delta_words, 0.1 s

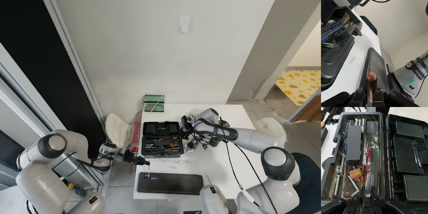R 157 995 626, -58 81 -3, -3 1 100, 14. L -71 1052 439, 96 16 -24, -3 -77 -64, 10. Camera 1146, 1 73 69, 100 -2 0

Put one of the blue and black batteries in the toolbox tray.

R away 2 tipaway 0 close 14 L close 10
